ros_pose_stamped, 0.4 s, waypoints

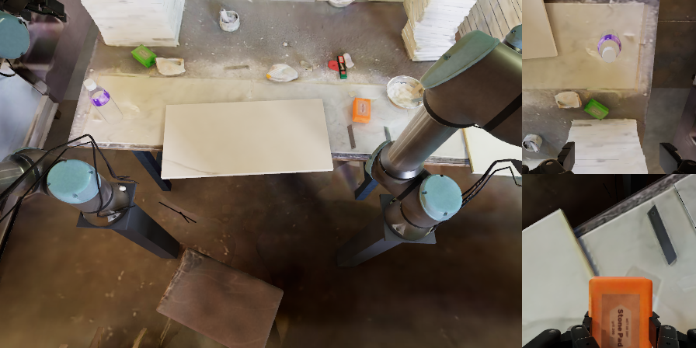R 366 -725 120, 0 -16 -99, 46 88 -14, 57. L 372 561 424, 48 0 -88, 0 100 0, 88. Camera -311 -25 1015, 41 1 -91, 4 -100 1
right_pose: {position: {x: 0.3663, y: -0.7255, z: 0.1202}, orientation: {x: 0.236, y: 0.968, z: -0.080, w: 0.021}}
right_gripper: {position: 0.0571}
left_pose: {position: {x: 0.3723, y: 0.5613, z: 0.4239}, orientation: {x: -0.002, y: 0.968, z: -0.001, w: 0.249}}
left_gripper: {position: 0.0876}

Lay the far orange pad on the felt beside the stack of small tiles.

right_pose: {position: {x: 0.5155, y: -0.6590, z: 0.1239}, orientation: {x: 0.122, y: 0.992, z: -0.039, w: 0.017}}
right_gripper: {position: 0.0175}
